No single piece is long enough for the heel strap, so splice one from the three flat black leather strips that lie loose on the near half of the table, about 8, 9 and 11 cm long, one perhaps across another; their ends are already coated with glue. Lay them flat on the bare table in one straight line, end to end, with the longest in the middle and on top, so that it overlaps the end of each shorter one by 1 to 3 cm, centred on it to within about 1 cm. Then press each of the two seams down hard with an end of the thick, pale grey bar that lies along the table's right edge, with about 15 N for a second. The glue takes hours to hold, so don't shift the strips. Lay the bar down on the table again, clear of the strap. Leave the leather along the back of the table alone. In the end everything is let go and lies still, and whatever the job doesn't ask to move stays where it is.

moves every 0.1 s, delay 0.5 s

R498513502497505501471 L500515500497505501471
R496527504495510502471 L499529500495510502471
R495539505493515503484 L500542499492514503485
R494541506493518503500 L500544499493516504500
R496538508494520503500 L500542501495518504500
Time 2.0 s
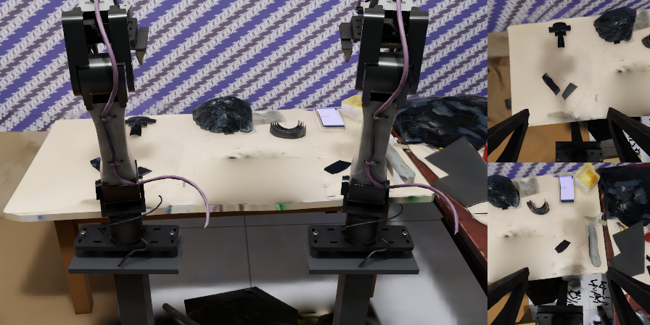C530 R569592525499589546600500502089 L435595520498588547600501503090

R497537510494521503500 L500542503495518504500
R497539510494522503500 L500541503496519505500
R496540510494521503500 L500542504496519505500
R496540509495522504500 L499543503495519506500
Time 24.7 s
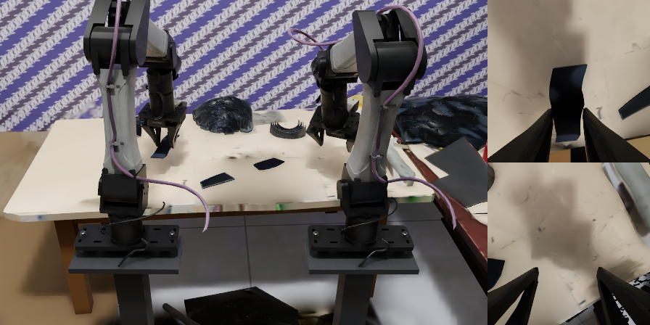C530 R562648527515593533592499460067 L457652530499600508596503473033

R533488515521475497500 L544496505504527499500
R530488514521475497500 L531494506504519498500
R524488515520476497500 L518492505504512498500
R518491514518478497500 L508490504503505498500
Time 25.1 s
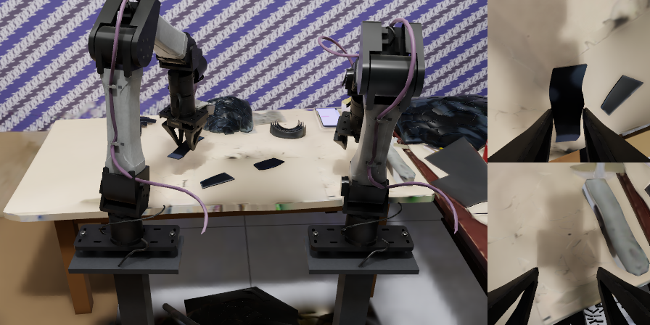C530 R574649525512590543596500472067 L468652528501600510587504451033

R509491513515483498500 L505489503503503498500
R507490513514485498500 L505489503503502498500
R508489512513488498500 L505490503503502498500
R510490510512490498500 L505490503503502498500
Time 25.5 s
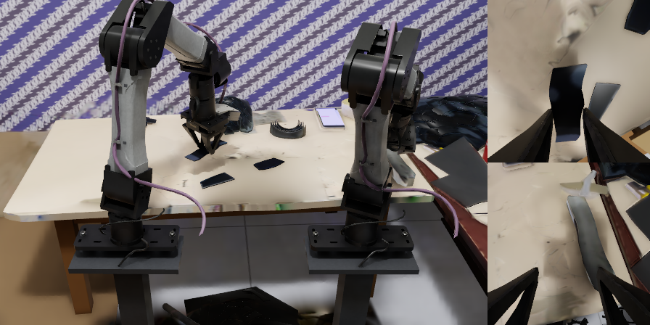C530 R587649525505583555599503487067 L479654529502599510573505432033

R512489510511492498500 L504491502502501498500
R511487512512492498500 L503492501
R512486512511492498500 L502493500
R513485512511493498500 L501496499
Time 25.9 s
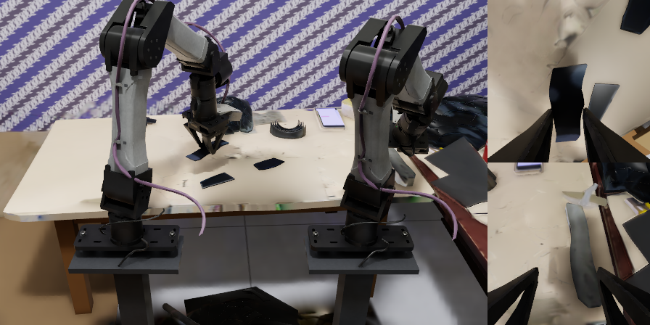C530 R591649525496578562600504502067 L480653529503599511572506430033

R512485512511494497500 L501498498
R508487510510495498500 L500500498
R505488510509496498500 L500501498
R504488510508497498500
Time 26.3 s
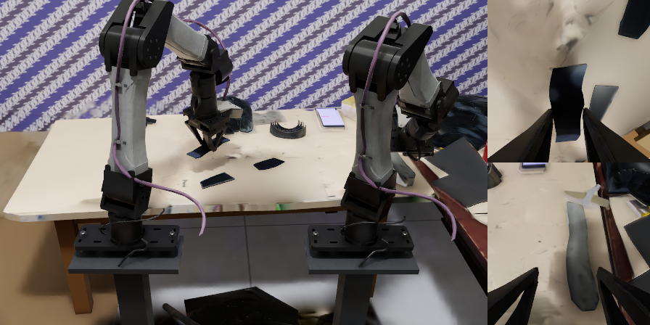C530 R594651524492577564600505507067 L480652530504599513571506430033

R504488510507498498500
R505488510507498498500
R505488509507498499500
R505489509506499499500
